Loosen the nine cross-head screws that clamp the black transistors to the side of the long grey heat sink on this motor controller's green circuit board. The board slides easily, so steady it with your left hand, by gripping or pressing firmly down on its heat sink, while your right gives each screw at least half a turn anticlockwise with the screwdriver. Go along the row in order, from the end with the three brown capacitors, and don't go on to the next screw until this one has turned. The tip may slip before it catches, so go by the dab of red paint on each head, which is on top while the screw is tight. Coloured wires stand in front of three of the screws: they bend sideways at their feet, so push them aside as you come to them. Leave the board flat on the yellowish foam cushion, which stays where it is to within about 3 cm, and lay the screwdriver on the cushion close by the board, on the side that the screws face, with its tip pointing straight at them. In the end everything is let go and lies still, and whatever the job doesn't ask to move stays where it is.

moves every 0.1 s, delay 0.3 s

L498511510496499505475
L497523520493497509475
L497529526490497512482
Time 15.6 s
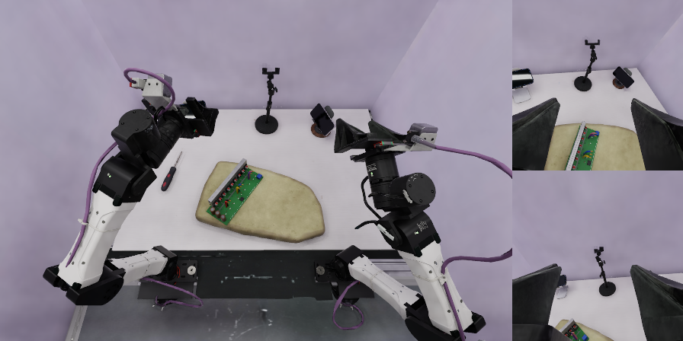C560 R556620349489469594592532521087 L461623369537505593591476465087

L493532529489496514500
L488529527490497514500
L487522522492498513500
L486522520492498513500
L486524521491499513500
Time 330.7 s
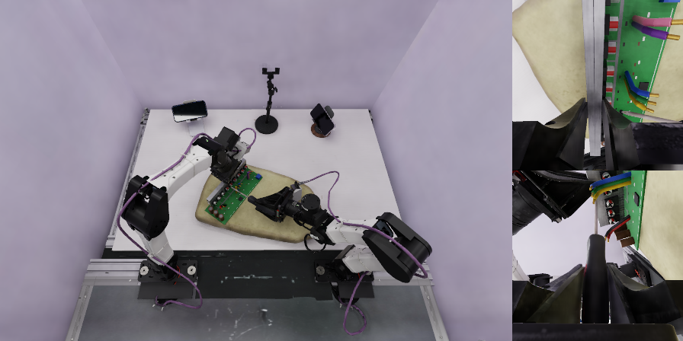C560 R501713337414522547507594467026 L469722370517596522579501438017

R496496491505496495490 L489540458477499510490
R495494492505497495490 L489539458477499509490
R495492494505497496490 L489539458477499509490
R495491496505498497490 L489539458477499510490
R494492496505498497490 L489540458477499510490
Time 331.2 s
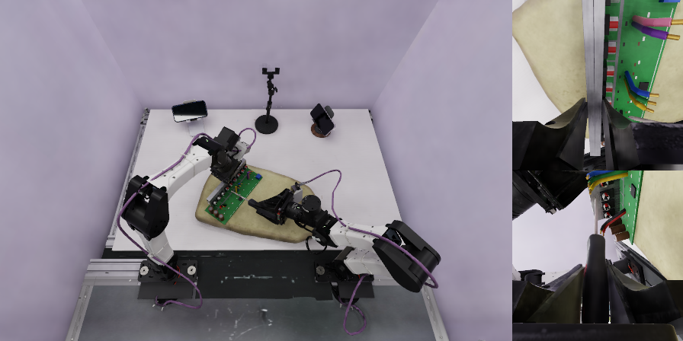C560 R501712334414524545512595471026 L469722370517596522579501438017

R494492496505498497490 L489539458477499510490
R492491495505498497490 L489539458477499509490
R492490494506498497490 L489540458477499510490
R492489494506498497490 L489540458477499510490
R493490495506499497490 L489540458476499510490
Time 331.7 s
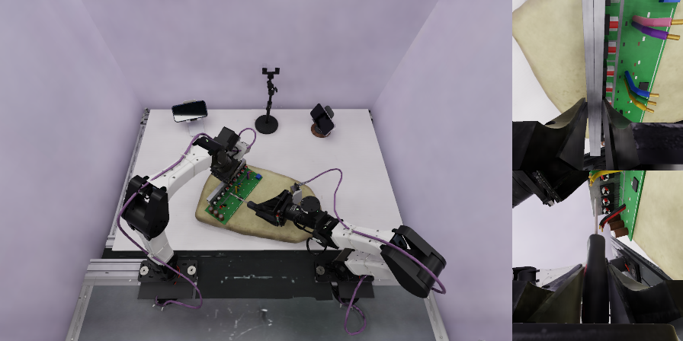C560 R500710332414526544515595474026 L469722370517596522579501438017

R493490496505499497490 L489539458477499509490
R493490496505499497490 L489539458477499509490
R492490495505499497490 L489539458477499510490
R493491496505499498490 L489540458476499510490
R493492496504499498490 L489540458477499510490
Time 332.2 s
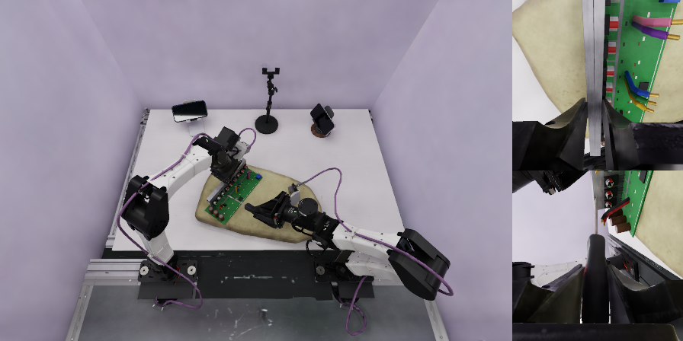C560 R498709329414526544518596478026 L469722370517596522579501438017

R493493496504499499490 L489539458477499510490
R492492495503499499490 L489539457477499509490
R492491494503499500490 L489539458477499509490
R492490494503500500490 L489539458477499510490
R492490495503500501490 L489540458477499510490
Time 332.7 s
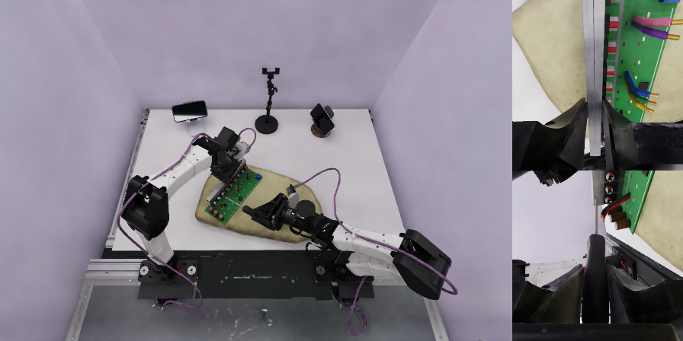C560 R496708327414528544521596480026 L469722370517596522579501438017

R491489495 L489540458477499510490
R491489496 L489539458477499510490
R492489497 L489539458477499510490
R492489497 L489540458477499510490
R491490497 L489539458477499510490
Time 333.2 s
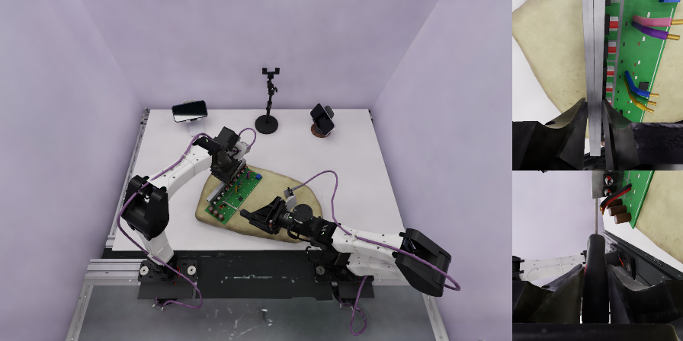C560 R494708324414528543522596482026 L469722370517596522579501438017

R490490496 L489539458477499509490
R489491495 L489539458477499509490
R489492496 L489539458477499510490
R489493496 L489540458476499510490
R489492497 L489540458477499510490
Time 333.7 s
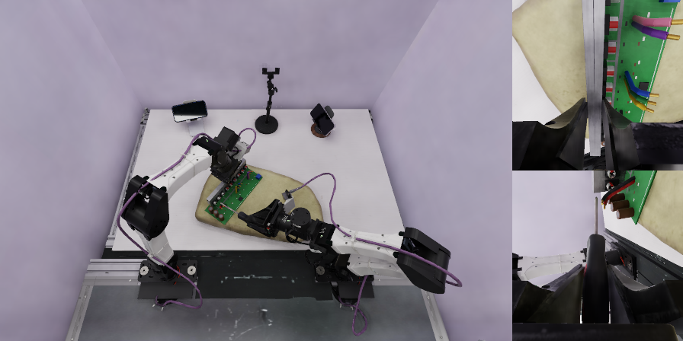C560 R492708321414528543522596482026 L469722370517596522579501438017

R489489497 L489540458477499510490
R488489498501501503490 L489539458477499510490
R487489498501501503490 L489539458477499509490
R487491498501501503490 L489539458477499509490
R487491497502501503490 L489539458477499510490
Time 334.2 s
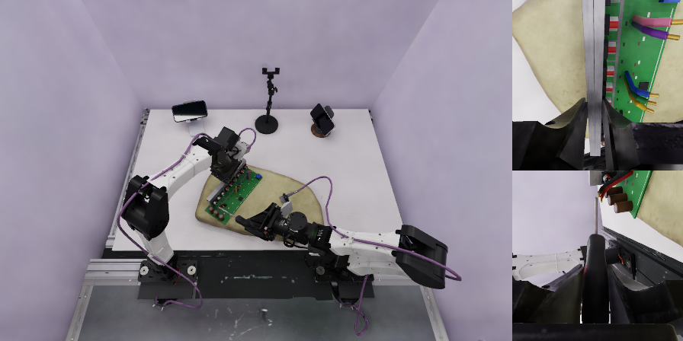C560 R490709318415529543523596482026 L469722370517596522579501438017

R487491497502501503490 L489540458477499510490
R488489498502501503490 L489540458477499510490
R488489502501501504490 L489539458477499509490
R487490505501501504490 L489539458477499510490
R486492506501501503490 L489540458477499510490
